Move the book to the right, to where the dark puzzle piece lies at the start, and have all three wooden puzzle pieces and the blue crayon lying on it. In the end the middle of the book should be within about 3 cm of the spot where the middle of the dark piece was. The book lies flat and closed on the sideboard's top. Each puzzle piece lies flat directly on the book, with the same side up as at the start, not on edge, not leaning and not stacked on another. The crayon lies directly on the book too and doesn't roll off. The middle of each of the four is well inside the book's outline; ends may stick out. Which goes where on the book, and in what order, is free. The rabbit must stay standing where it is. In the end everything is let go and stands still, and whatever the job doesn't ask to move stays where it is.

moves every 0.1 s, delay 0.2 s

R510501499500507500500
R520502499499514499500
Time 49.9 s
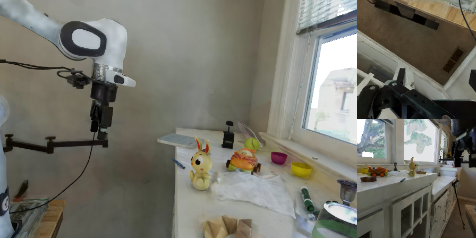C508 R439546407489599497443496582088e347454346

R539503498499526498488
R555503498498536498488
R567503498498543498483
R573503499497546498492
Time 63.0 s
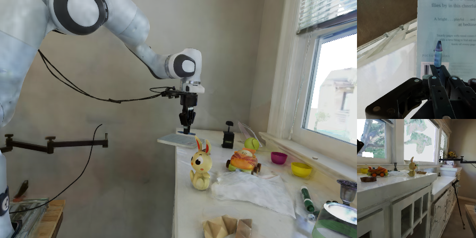C508 R515551471502600499543500590009e428459389

R508516507
R508514507
R508512506
R508511506
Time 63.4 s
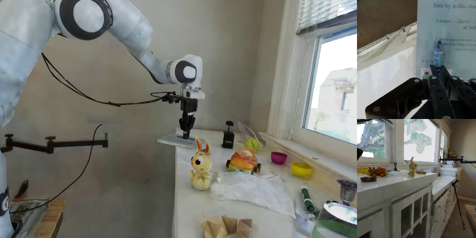C508 R515556471500600499543501590009e430461390

R507509505
R507507505
R507505504
R506504504
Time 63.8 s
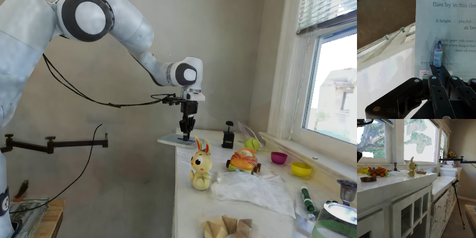C508 R515558472500600499543501590009e431462391

R506504504
R506504504
R506504504
R506503503
R505501503
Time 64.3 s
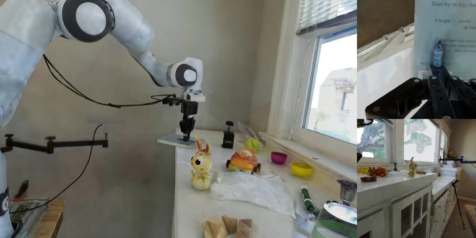C508 R515558472500600499543501590009e431462391

R503500502
R502499501
hold
R499498499
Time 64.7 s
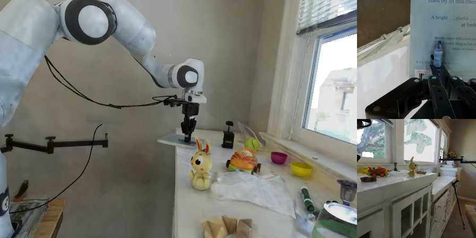C508 R517559473500600500542500591009e432463391

R498499499
R498499498
R498500498
R498500498
R498500498
R498500498
R498500498
R498500498
R498500498
R498499498
R498499499
R498499499
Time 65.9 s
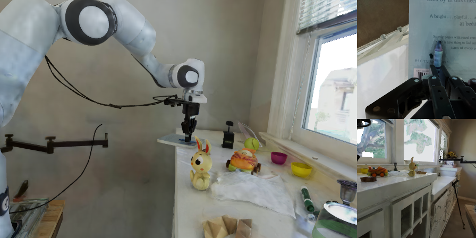C508 R517559473500600500542500591009e432463391

hold
hold
R499499500500500500517
R499499500500500500517
R499499500500500500517
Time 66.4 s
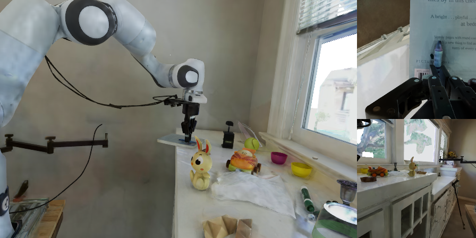C508 R517559473499600500542500591010e432463391

R499499499500500499508
hold
hold
hold
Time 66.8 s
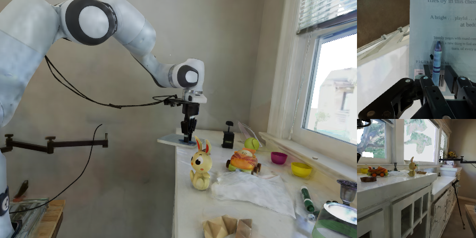C508 R517559473500600500542500591027e432463391

hold
hold
hold
hold
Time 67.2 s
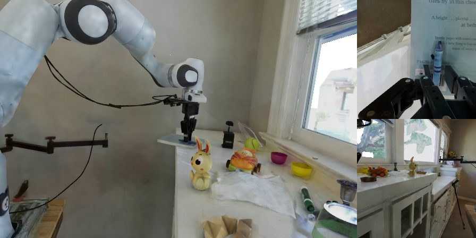C508 R516558472500600500542501591027e432463391

R502490502
R502480502
R503468499
R503460496
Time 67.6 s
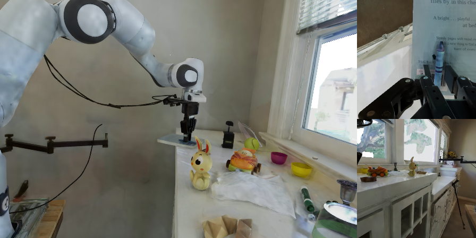C508 R516557472500600500542500591027e431462391

R506464489500487502500
R508472484500474503500
R512484477500463503508
R515494472500457503508
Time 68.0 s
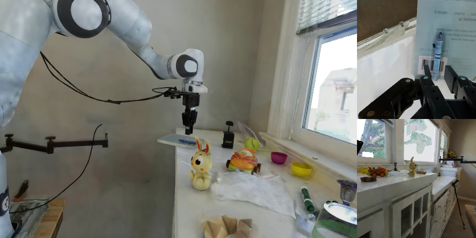C508 R518547469503600499533500594027e429460389

R516500469500454504510
R515502467500453503500
R514502466500452503508
R513502466500451503500
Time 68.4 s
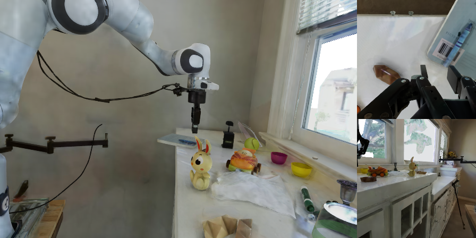C508 R524546459502600499489501599039e429459385

R513501466501451502508
R513501466501451502505
R512501469501454501507
R512500472501457501500
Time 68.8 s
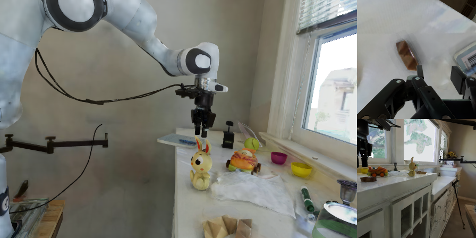C508 R529547447501600499443501582048e431458380

R508500484501471500500
R504499494501483500500
R501499501501492500500
R500499504501496500500
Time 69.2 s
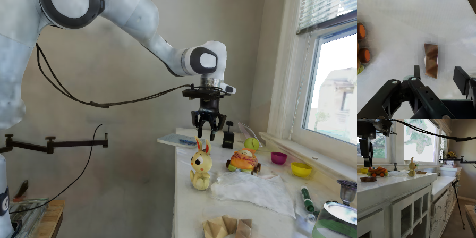C508 R531547439500600499419500559052e431458377

R501499503
R502499502
R502499502
R502499502
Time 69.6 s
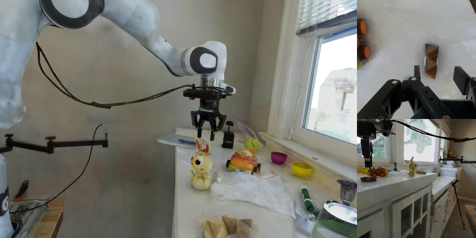C508 R531547440500600499417500556052e431458377

R502499502
R502499502
R502499502
R502499502
R502499502
R501499501
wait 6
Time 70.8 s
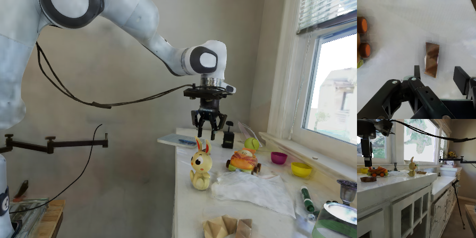C508 R531546440500600500417500556052e431458377

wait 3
R501509502
R503518503500499500500
R504527504
R504534505500498500500
